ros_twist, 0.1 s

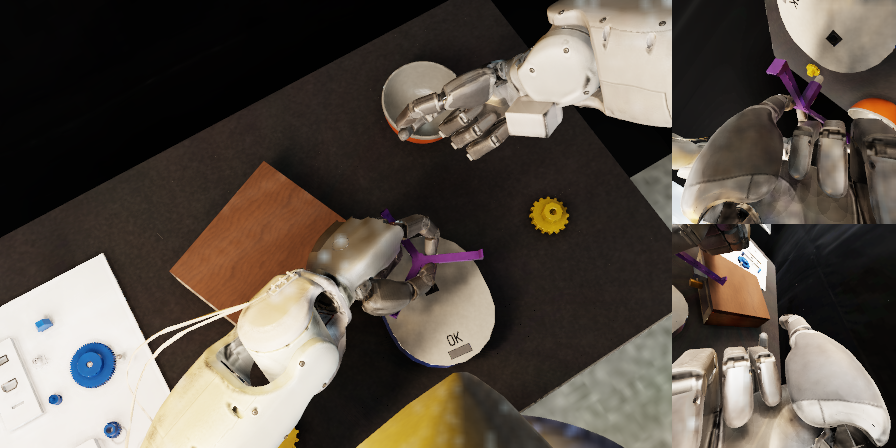R 487 -221 202, 10 98 -18, 2 18 98, 32, tips -45 -73 196, -41 -114 199, -22 -78 99, -2 -81 93, 16 -87 81. L 334 -170 178, -35 -67 -66, 89 -46 -1, 7, tips -39 87 186, -38 106 191, -20 79 100, 0 81 94, 18 85 83. Camera 222 31 955, 26 -15 -95, -50 -86 0

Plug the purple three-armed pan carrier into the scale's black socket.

right_twist: {linear: {x: 0.000, y: 0.000, z: 0.000}, angular: {x: 0.00, y: 0.00, z: 0.00}}
right_gripper: {position: 0.035}
right_thumb: {thumb_x: 0.000, thumb_y: 0.000, thumb_z: 0.000}
right_index: {index_x: 0.000, index_y: 0.000, index_z: 0.000}
right_middle: {middle_x: 0.000, middle_y: 0.000, middle_z: 0.000}
right_ring: {ring_x: 0.000, ring_y: 0.000, ring_z: 0.000}
right_little: {little_x: 0.000, little_y: 0.000, little_z: 0.000}
left_twist: {linear: {x: -0.032, y: -0.018, z: -0.033}, angular: {x: 0.14, y: -0.11, z: -0.09}}
left_gripper: {position: 0.000}
left_thumb: {thumb_x: 0.000, thumb_y: 0.000, thumb_z: 0.000}
left_index: {index_x: 0.000, index_y: 0.000, index_z: 0.000}
left_middle: {middle_x: 0.000, middle_y: 0.000, middle_z: 0.000}
left_ring: {ring_x: 0.000, ring_y: 0.000, ring_z: 0.000}
left_little: {little_x: 0.000, little_y: 0.000, little_z: 0.000}
